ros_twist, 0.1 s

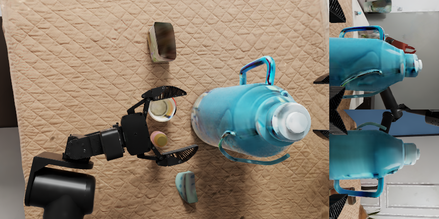R 303 -226 231, 2 100 -1, 100 -2 -1, 101. L 278 39 231, 22 -98 -2, -98 -22 1, 105. Camera 297 200 856, 0 -15 -99, 0 -99 15

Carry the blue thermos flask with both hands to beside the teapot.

right_twist: {linear: {x: -0.018, y: 0.000, z: -0.006}, angular: {x: -0.01, y: -0.06, z: 0.14}}
right_gripper: {position: 0.101}
left_twist: {linear: {x: -0.034, y: -0.019, z: 0.006}, angular: {x: -0.09, y: -0.03, z: -0.14}}
left_gripper: {position: 0.105}
